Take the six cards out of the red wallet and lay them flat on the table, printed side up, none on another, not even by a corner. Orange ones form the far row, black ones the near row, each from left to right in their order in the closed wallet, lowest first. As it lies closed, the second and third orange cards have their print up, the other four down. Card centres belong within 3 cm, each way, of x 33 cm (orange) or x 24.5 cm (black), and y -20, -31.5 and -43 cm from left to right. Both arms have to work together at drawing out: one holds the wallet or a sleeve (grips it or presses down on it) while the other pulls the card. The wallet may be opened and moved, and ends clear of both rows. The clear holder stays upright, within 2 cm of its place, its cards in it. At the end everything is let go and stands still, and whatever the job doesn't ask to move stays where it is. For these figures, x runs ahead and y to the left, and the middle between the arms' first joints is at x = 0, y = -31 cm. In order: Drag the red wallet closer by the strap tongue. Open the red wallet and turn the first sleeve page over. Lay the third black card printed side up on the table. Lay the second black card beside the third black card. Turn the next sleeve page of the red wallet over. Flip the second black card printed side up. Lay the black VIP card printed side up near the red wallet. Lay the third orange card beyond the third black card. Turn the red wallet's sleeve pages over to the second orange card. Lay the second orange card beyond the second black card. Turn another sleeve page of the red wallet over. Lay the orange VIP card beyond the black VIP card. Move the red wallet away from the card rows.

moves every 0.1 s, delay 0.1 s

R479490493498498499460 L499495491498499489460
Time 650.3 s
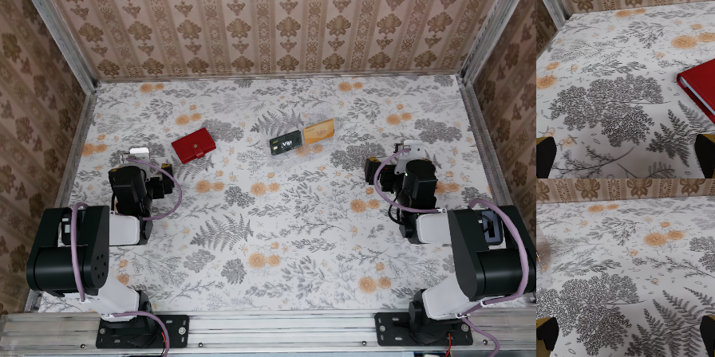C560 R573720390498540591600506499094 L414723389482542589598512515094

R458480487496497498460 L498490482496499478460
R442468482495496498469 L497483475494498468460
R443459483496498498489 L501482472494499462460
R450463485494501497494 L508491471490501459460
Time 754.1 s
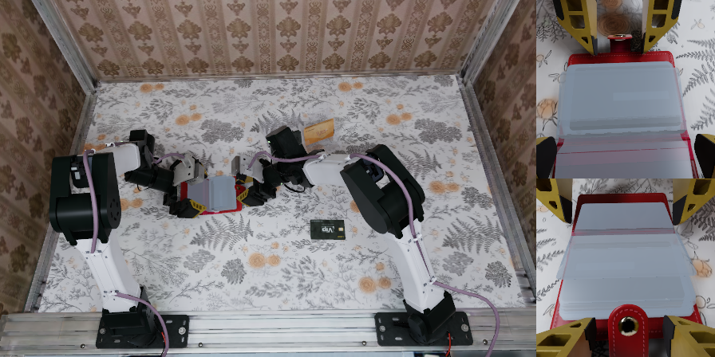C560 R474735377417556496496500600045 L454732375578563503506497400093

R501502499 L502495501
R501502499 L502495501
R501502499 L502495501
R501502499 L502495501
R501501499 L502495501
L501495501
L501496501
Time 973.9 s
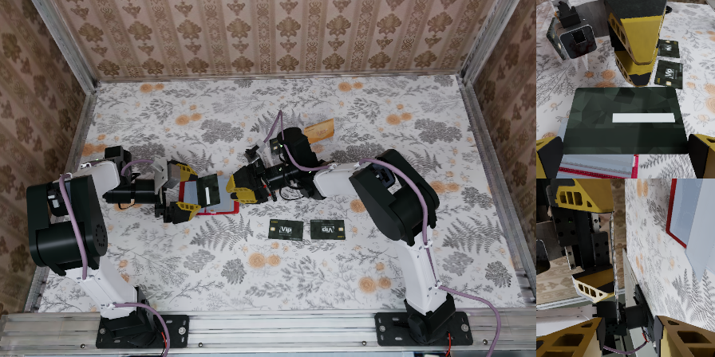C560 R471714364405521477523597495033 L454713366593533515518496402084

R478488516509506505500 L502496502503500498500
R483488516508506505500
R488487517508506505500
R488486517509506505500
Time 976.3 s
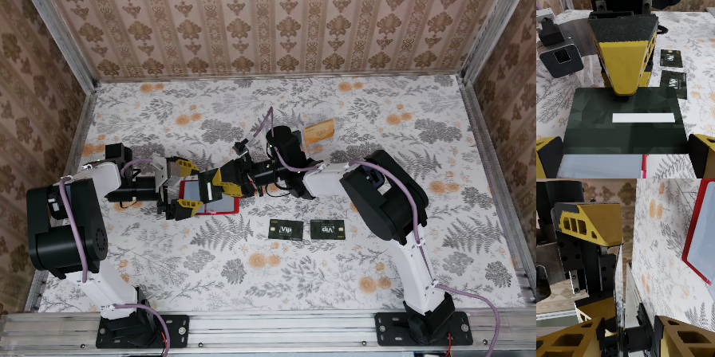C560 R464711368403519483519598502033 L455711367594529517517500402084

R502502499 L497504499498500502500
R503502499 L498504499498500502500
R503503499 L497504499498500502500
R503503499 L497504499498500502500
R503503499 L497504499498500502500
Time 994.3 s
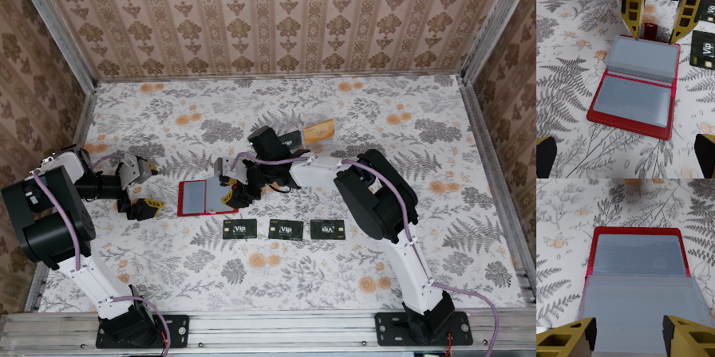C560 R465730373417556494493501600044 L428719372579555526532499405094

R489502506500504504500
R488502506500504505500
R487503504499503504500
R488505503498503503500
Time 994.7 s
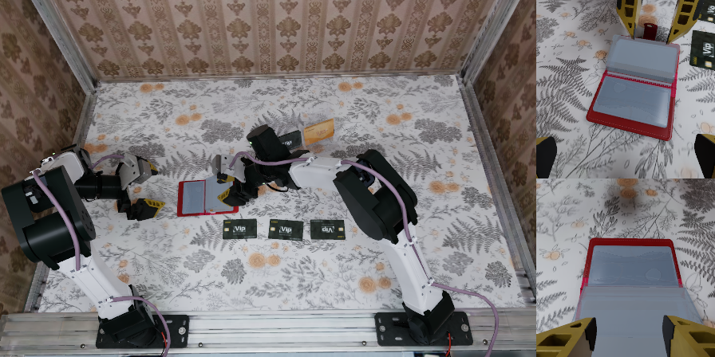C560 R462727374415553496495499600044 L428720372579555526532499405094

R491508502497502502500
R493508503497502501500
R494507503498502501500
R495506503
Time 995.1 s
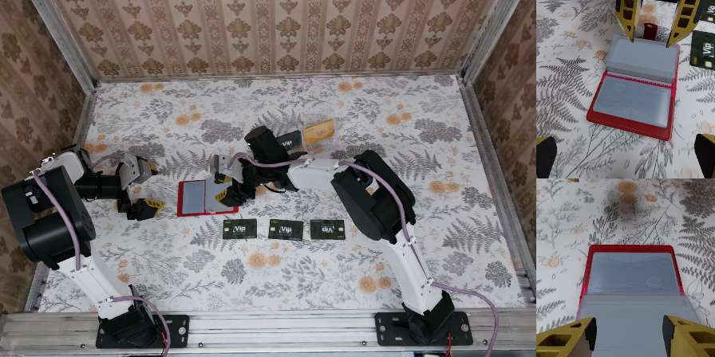C560 R461728374414551496495500600044 L428720372579555526532499405094

R495506503
R495507503
R495507503
R496507503
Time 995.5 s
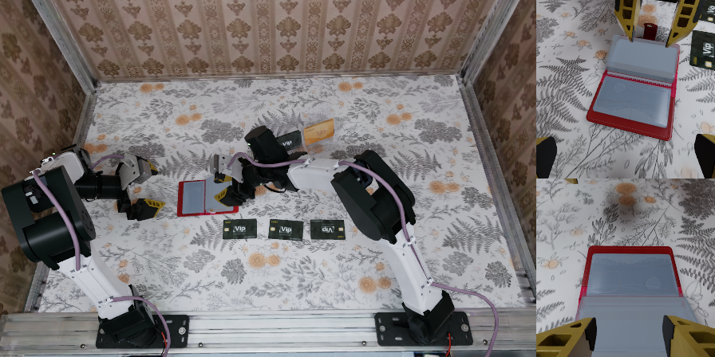C560 R461727374414551496495499600044 L428720372579555526532499405094

R496507502
R496507503
R496507503
R496507502
R496507502
R503505503498501499500
R509503504498500497500
R515503504498500495500
R520502503498499494500
R519504504499500493500
R516504504500500494500
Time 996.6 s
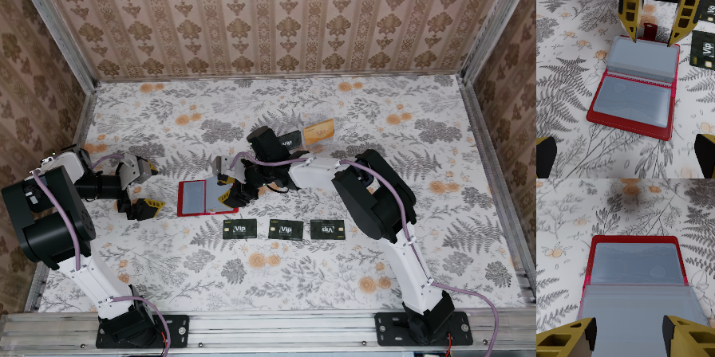C560 R464730374416554494494501600044 L428720372579555526532499405094

R509504502500500495500
R505504502500501497500
R503503503
R500504503
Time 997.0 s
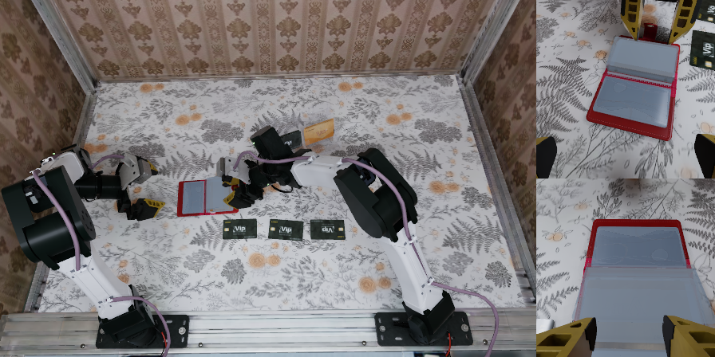C560 R466731374418556493493502600044 L428720372579555526532499405094

R498506503
R495506503
R493506504
R494507506501502498500
R495507505500502498500
R496509505500503498500
R498511504499503497500
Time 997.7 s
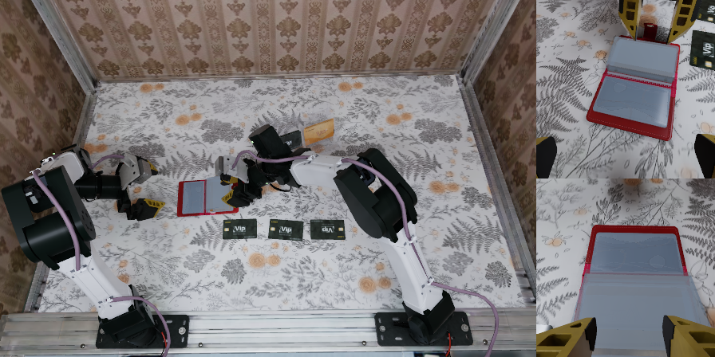C560 R465730374417556493492501600044 L428720372579555526532499405094

R498511504499503497500
R498511504499503497500
R498512504499503497500
R498511504499503497500
R499510504499502497500
R498508504500502498500
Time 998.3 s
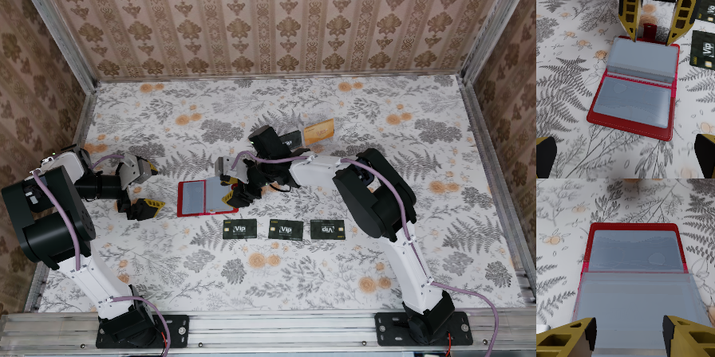C560 R465731374418556493493501600045 L428720372579555526532499405094

R499508504500502498500
R499509503499502498500
R499509503499502498500
R499509503499502498500
R499508503499502498500
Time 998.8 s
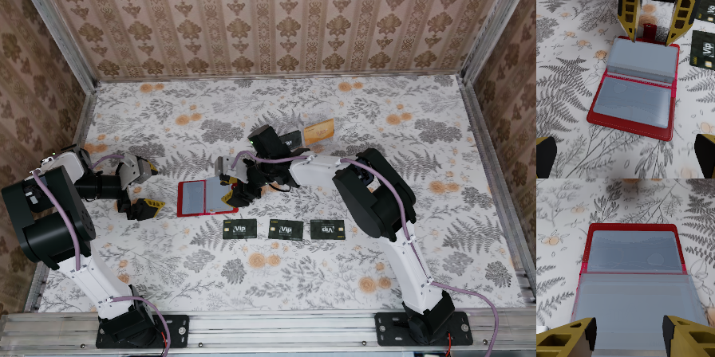C560 R465731374417556494493501600045 L428720372579555526532499405094

R499508503499502498500
R499507502
R499505502
R499504502
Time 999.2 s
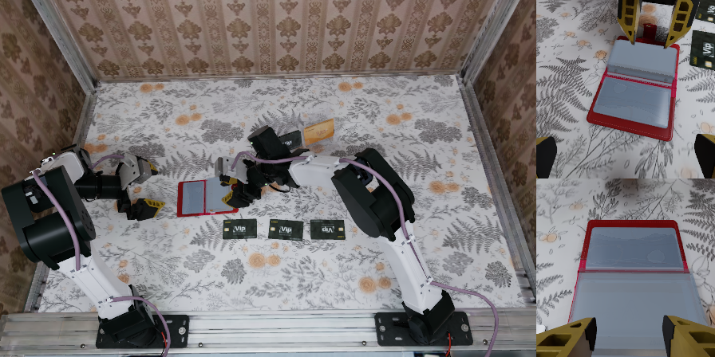C560 R465732374418557494493501600045 L428720372579555526532499405094

R499504502
R500504503
R500503502
R500502502
hold
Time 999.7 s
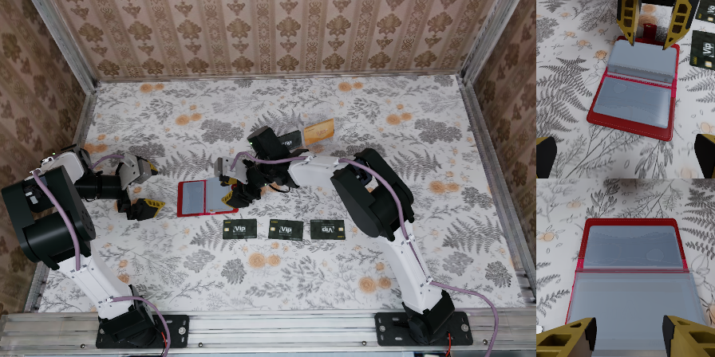C560 R465733375418557494494501600045 L428720372579555526532499405094

hold
R500502501
R500502500
R500502500
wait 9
R504500500
R508501501
R512501501
R515501500
R517502499
R519501499
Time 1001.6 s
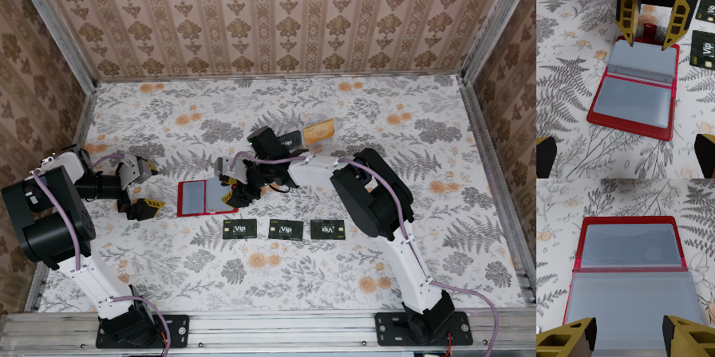C560 R465733375419558495495502600045 L428720372579555526532499405094

R518499498
R518497497501499501500
R518496496
R519496497501499502500
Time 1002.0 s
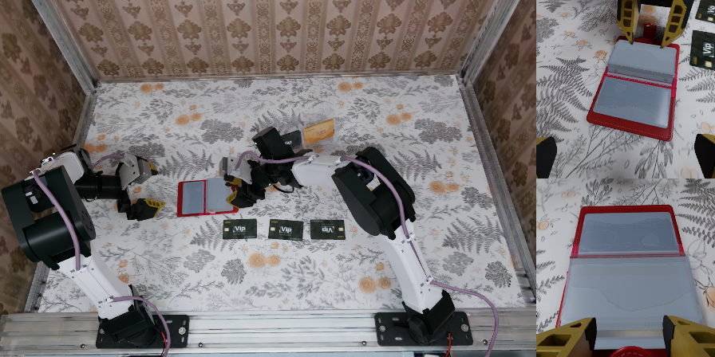C560 R467735376418557495495502600045 L428720372579555526532499405094

R517496497
R514494497
R508489497502498502500
R508489497502498502500
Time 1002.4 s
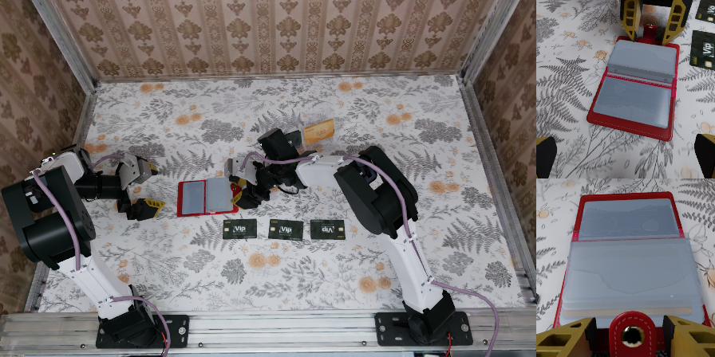C560 R470736376419558495496504600045 L428720372579555526532499405094

R507489497502498502500
R508489497502498502500
R508489497502498502500
R507489497502498502500
R508489497502498502500
R508489497502498502500
R508489497502498502500
R508489497502498502500
R508489497502498502500
R506489497502498502500
R503489498502499502500
R500490499
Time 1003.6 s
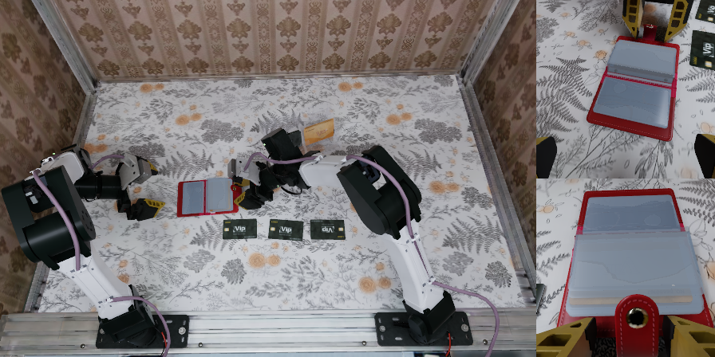C560 R472736375419558495496503600045 L428720372579555526532499405094

R499492499
R498493499
R498493499
R498493499
R498493499
R498493499
R498493499
R498494500
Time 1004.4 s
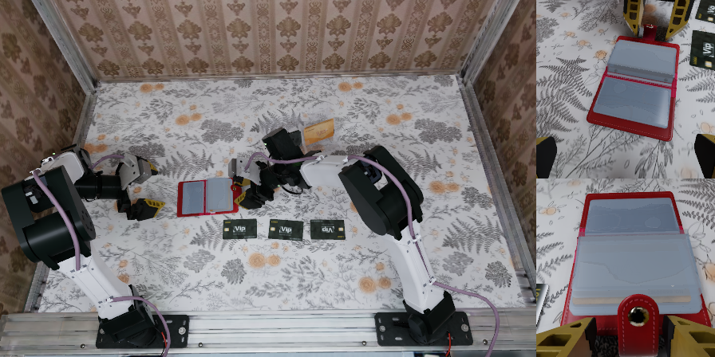C560 R473735375418557495495503600045 L428720372579555526532499405094

R498497500
R499499500
hold
hold
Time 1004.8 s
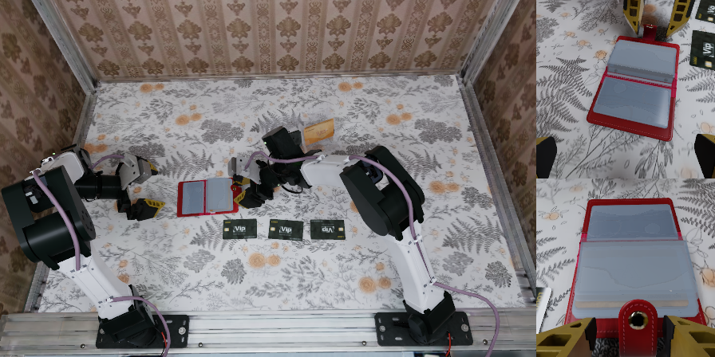C560 R472734375418557495495502600045 L428720372579555526532499405094

R499502501 L514506502500505498500
R499503502 L527512504501510496500
R499503502 L528513504501511496500
R499505503501499500500 L534514505502513495500
R499507504 L534512507504514495500
R499507505 L528507508505511495500
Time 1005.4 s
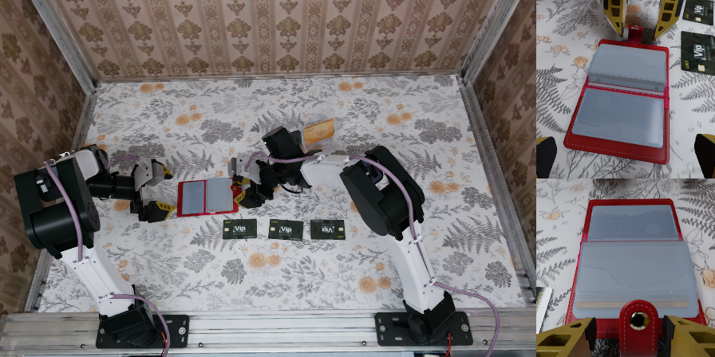C560 R472734375418557494494502600045 L437725371583553515521494402094

R499507505 L523506509506508496500
R499507505 L519504511507505496500
R499507505 L519507511506504496500
R499507505 L522510508504505496500
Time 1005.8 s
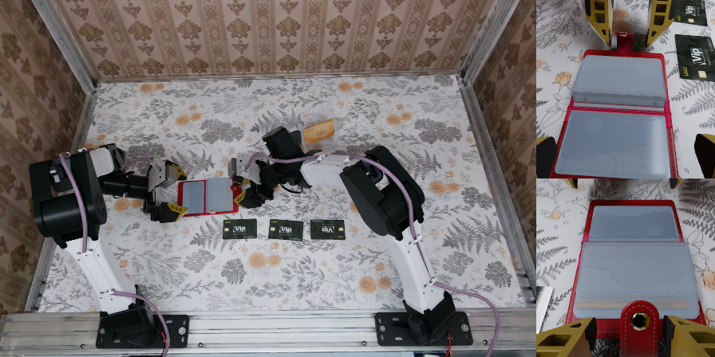C560 R472733375418556494494501600045 L443729372586551509513496401094

R499507505 L517507506502503496500
R499507504 L514506504501502496500
R499508502 L513505503501501496500
R500508500 L513506502500501497500
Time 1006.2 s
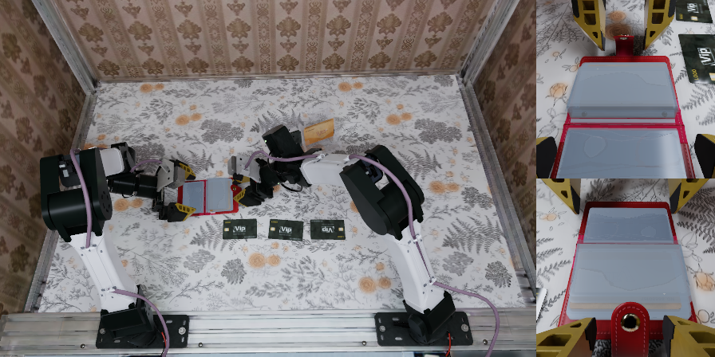C560 R472733376417556495494500600045 L447732374587549508509499400094

R500506500 L512505501499501497500
R500505500 L511504501499501497500
R500505500 L511505501499500497500
R500503500 L510503500499500497500
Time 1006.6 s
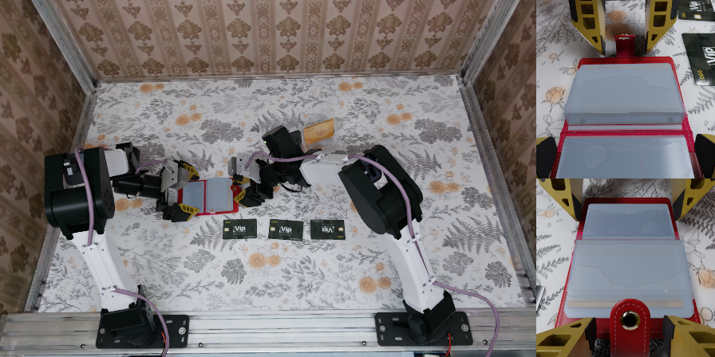C560 R472734376418557495494501600045 L449733375587548507508500400094

L511504499498500497500
L510503500
L509503499
L509502499
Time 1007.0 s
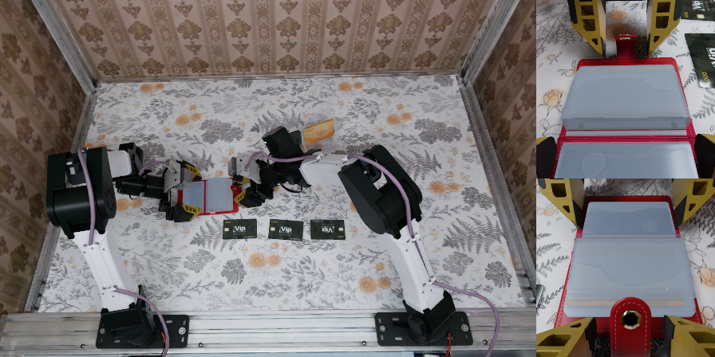C560 R472735376418557494494501600045 L451734375587548507508500400094

L507501499
L507501499
L506501498
L506501498
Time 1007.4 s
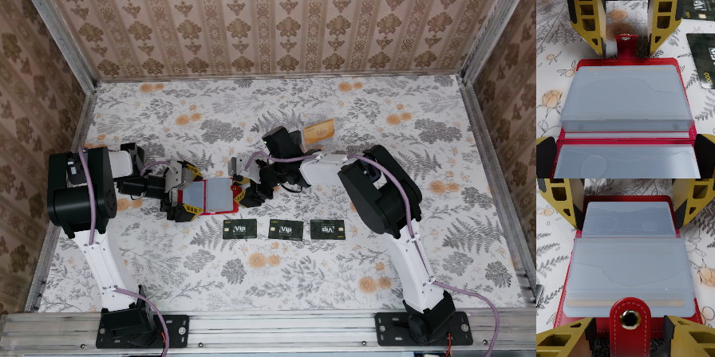C560 R472735376418557494494501600045 L451735375587548507508500400094

L506500498
L506500498
L507500498
L506500498
L506500498
L506500498
L506500498
L506500498
L506500498
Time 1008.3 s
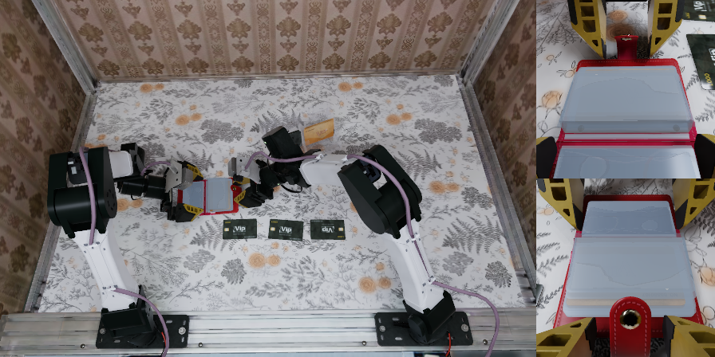C560 R472735376418557494494501600045 L452735375588548507508500400094

L504500499
hold
hold
hold
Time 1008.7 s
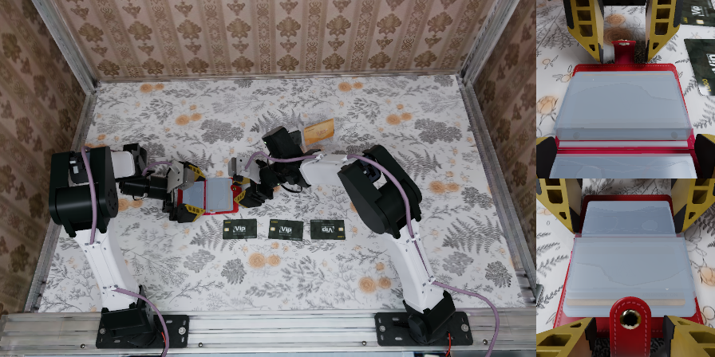C560 R472735376418557494494501600045 L453735375588546506508498400094

R500500500500500501491 L503501499
R500500500500500501491 L506503499
R500500500500500500482 L505502499
R500500500500500500482 L506501501
R500500500500500500482 L506499502
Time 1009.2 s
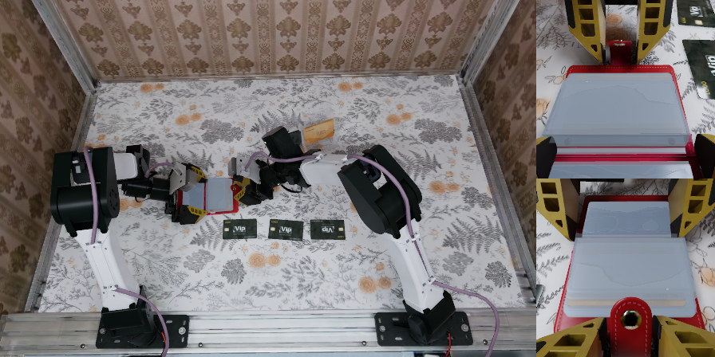C560 R472735376418557494494501600027 L454736374588546506508497400094

R500501500500500500485 L507499502
R500500500500500500486 L507499502
R500501500500500500491 L505499502
R500501500500500500491 L504499501
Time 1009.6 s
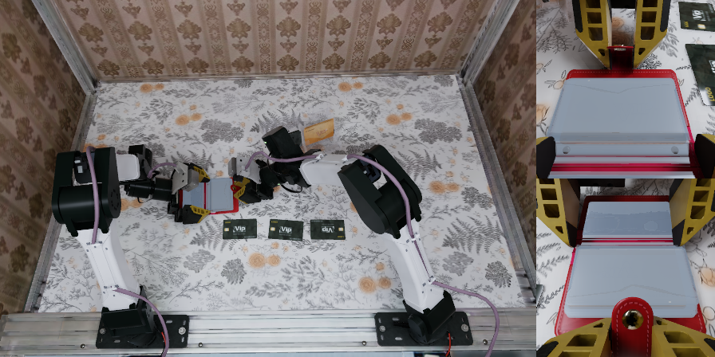C560 R472735376418556494494501600021 L456736374589545506508497400094

R500501500500500500491 L503499500
L502499499501501503500
L502499499501501503500
L502499499501501503500
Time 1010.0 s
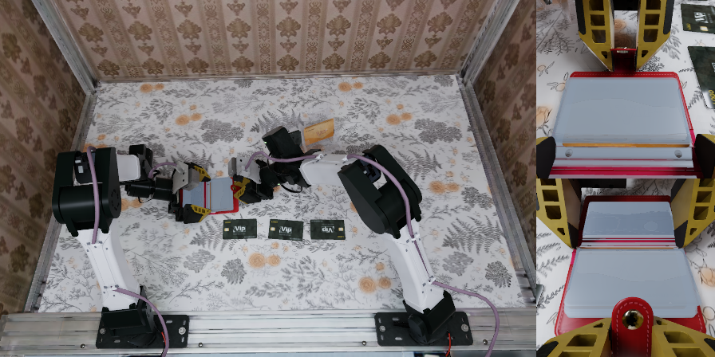C560 R472735376418556494494501600021 L456736375589544507509497400094

L502499499501501503500
L502499499501501503500
L502499499501501503500
L502499499501501503500
L501500499501501503500
hold
L498502499
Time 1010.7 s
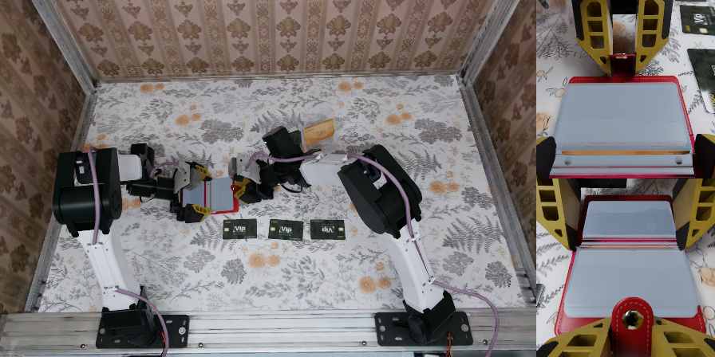C560 R472735376418556494494501600021 L457735375589544506508498400094

L497502499
L497502499
L497503499500500503500
L496504499500500504500
L496504499500500504500
L496504499500500504500
L496504499500500504500
L496503499499500504500
L497503499499500503500
L496503499
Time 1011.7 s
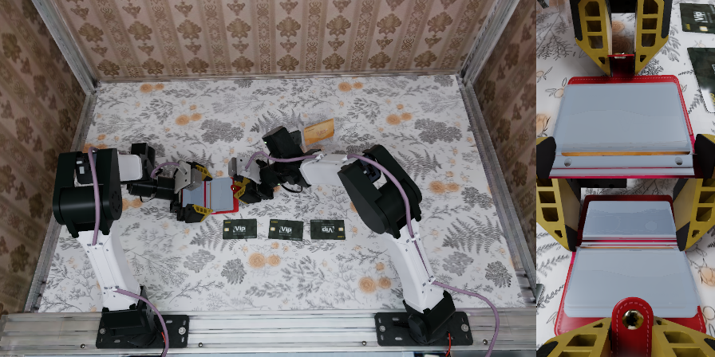C560 R472735376418556494493501600021 L457735375589545506508499400094

L496503499
L497503499
L496503499
L496503499
L497503499
L497503499
L496503499
L496503499
L496503499
L496504499
L495505500499499503500
L495504499499499503500
L495504500
L495504499
L495504499
L495504499
L495504499
L495504499
L496504499
L496504499
L497503499
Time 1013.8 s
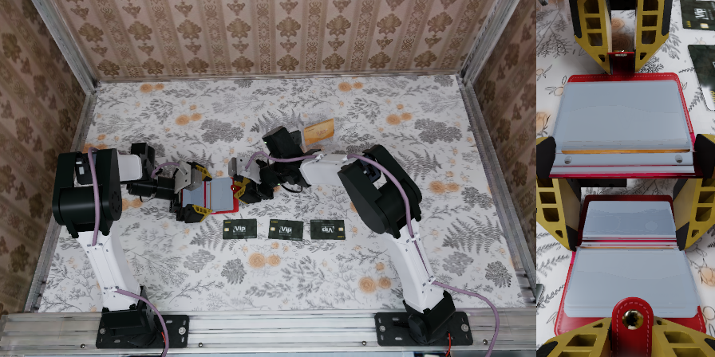C560 R472735376418556494493501600021 L457735375588547507508500400094

L497503500
L497503500
L497503499
L497503500
L497503499
L497503500
L497503499
L497503499
L497503500
L497502500499499500494
L498501500499499501494
L498501500499499501489
L499499501500500500489
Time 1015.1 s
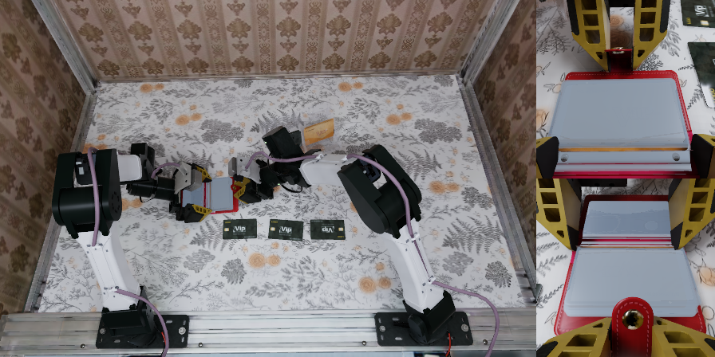C560 R472735376418556494494501600021 L457736374588548507508499400088

L499499501500500500489
L499499501500500500494
L499499501500500500494
L499499501500500500494
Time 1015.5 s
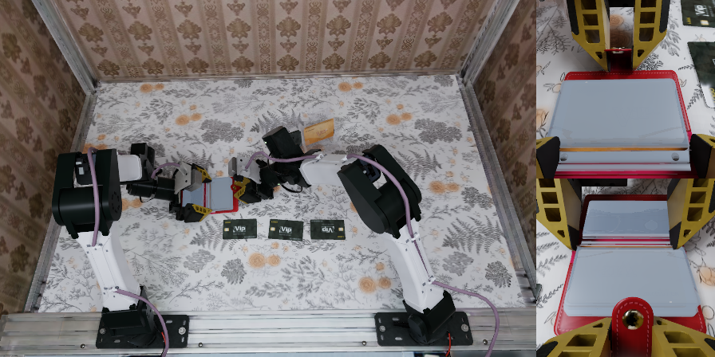C560 R472735376418556494494501600021 L457736374588548507508499400087

L499499501500500500504
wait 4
L500498500499501500514
L501498499499503500505
L501498499
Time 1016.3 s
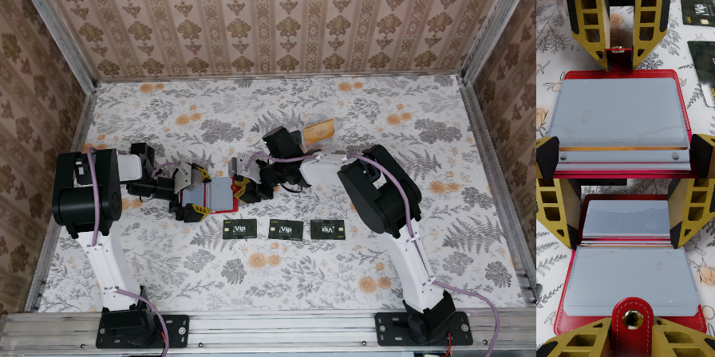C560 R472735376418556494494501600021 L457736374587549506508498400090

L501497501
L503498501501501497500
L503498501501501496500
L503498502501501496500
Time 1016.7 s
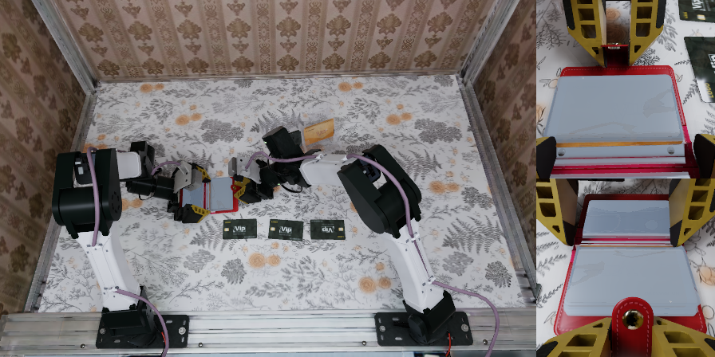C560 R472735376418556494494501600021 L456736374586551504506498400092

L503497502501501495500
L504497502501500495500
L504498502502500495500
L504498502502500495500
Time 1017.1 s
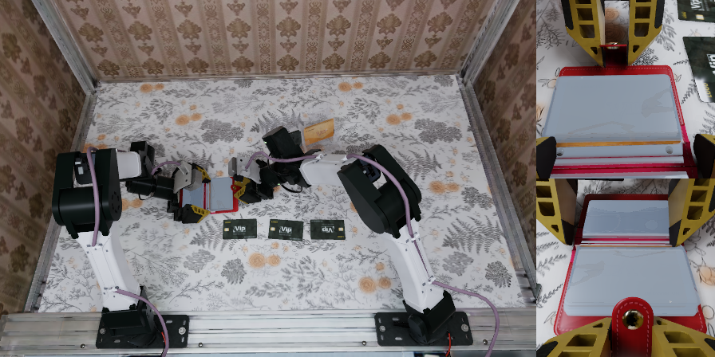C560 R472735376418556494494501600021 L456736374586551504506497400092

L504498502502500495500
L504498502502500495500
L504498502502500495500
L504498503502500495500
L504498502502500495500
L503498502502500495500
L503498502502500495500
L503498502502500495500
L502497502502500495500
L499496502502500495500
L497495502502500495500
L496494501501500495500
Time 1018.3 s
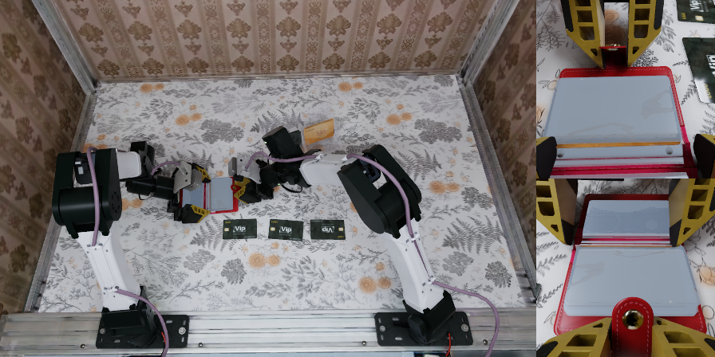C560 R472735376418556494494501600021 L456736374586551504506498400092

L495494501500500495500
L496493501500500495500
L498493502500500495500
L499493501500500496500
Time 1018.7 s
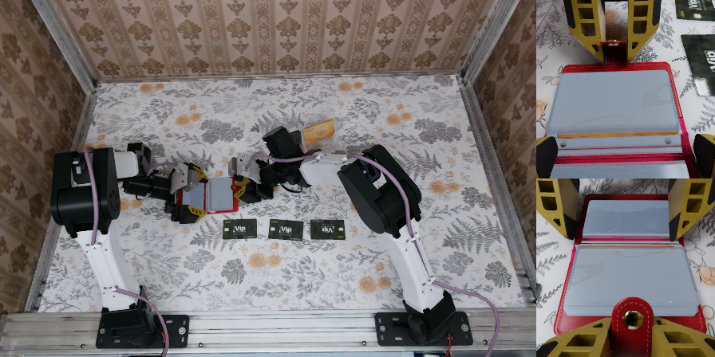C560 R472735376418556494494501600021 L454735374587550504505499400092

L500494501500500496500
L501494502499500496500
L501494502499499496500
L500494503499499496500
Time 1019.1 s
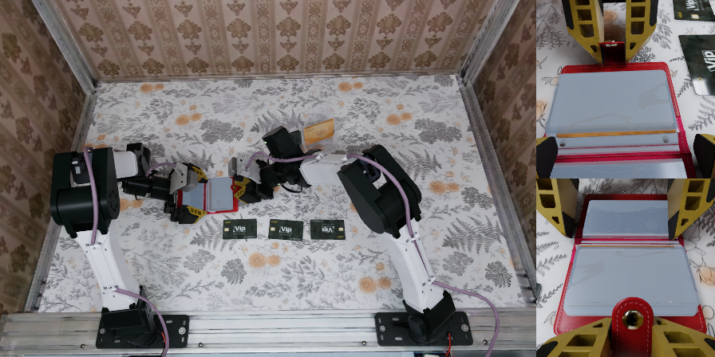C560 R472735376418556494494501600021 L454735373587549504505499400092

L500494502499499496500
L500494502499499496500
L500494502500499496500
L501494502500499496500
L501494502500499496500
L501495502500499497500
L501495502499499497500
L500495502500499497500
L501495502500499497500
L501495502499499497500
L501495502500499497500
L501495502500499497500
L500495502500499497500
L500495502499499497500
L501495502500499497500
L502496503500499497500
L503498503499499497500
L503499503499499497500
L503500503500498497500
L502500503500498497500
L502499503500498497500
L502499502499498496500
L502499501499499496500
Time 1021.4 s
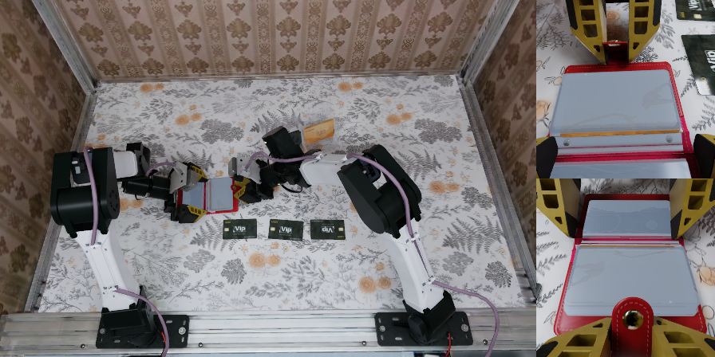C560 R472735376418556494494501600021 L454735374587549505505500400092

L502499501499499496500
L503499501499499497500
L503498501499499497500
L502498501499499497500
L502498501499499497500
L502498501499499497500
L502498501499499497500
L502498501499499497500
L502498501499499497500
L502498501499499497500
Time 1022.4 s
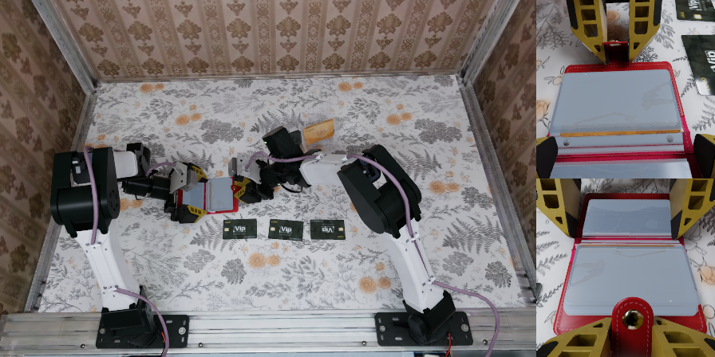C560 R472735376418557494494501600021 L454735374587549505505500400092

L501499501499499497500
hold
hold
hold
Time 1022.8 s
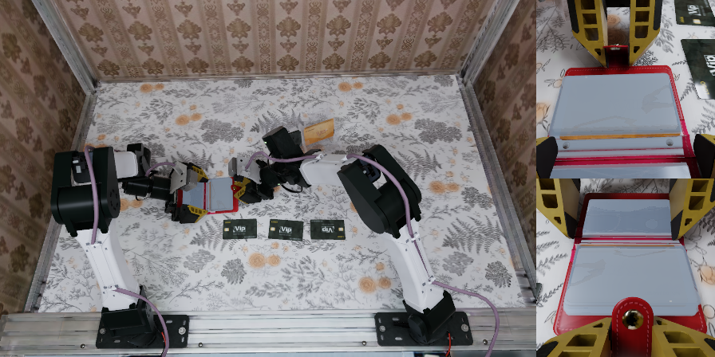C560 R472735376418557494494501600021 L455735374588547504506499400092

hold
hold
L501500503
L502500504
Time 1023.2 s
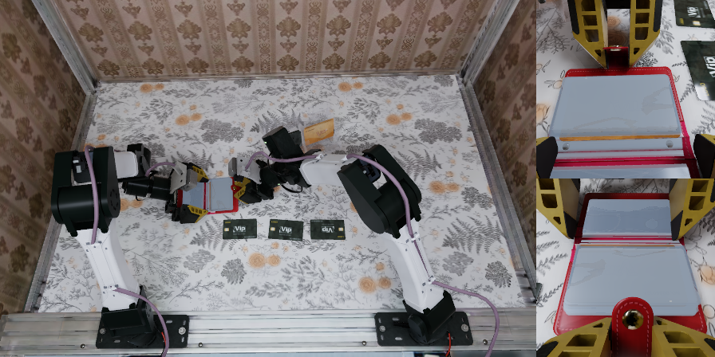C560 R472735376418557494494501600021 L455735374589546504506498400092

L504500504
L504500505
L505499504
L506499503
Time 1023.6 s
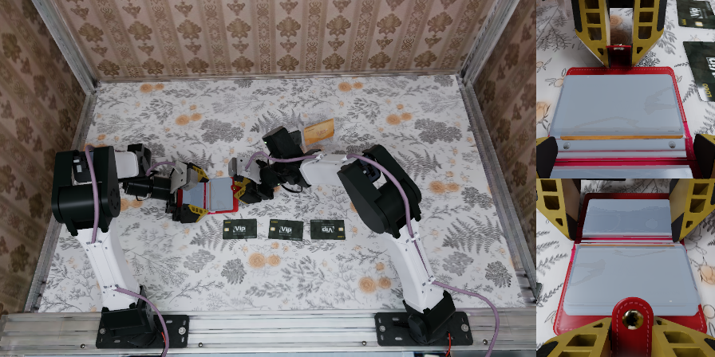C560 R472735376418557494494501600021 L455735374589546505507497400092

L505499502
L504499501
L503499501
L503499500
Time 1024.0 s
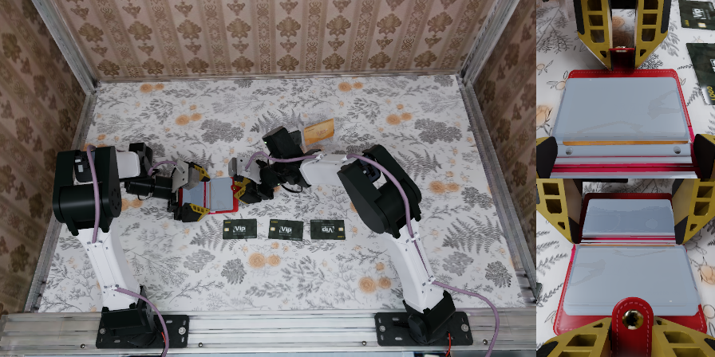C560 R472735376418557494494501600021 L456735375589546505507497400092

L503499500
L503499500
L503499500
L503499499
L502499499
hold
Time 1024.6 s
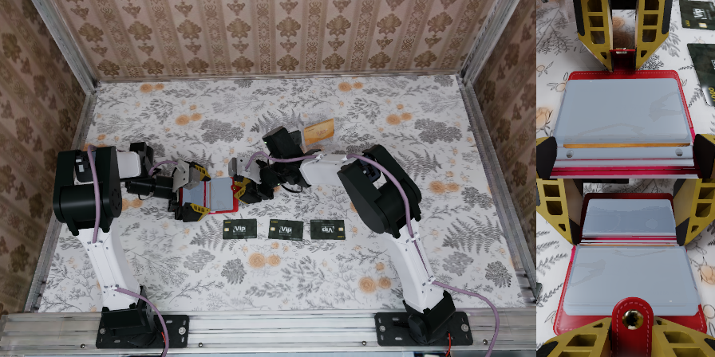C560 R472735376418557494494501600021 L456735375589546505507498400092

hold
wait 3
L501499499
L502499499
L502499499
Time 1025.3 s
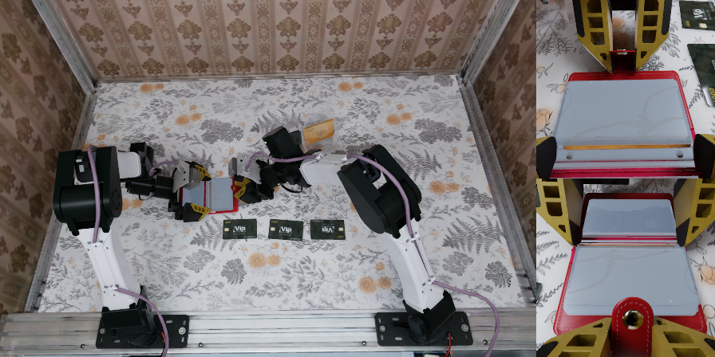C560 R472735376418557494494501600021 L456736375589546505507498400092

L502499499
L502499499
L502499499
L501499499
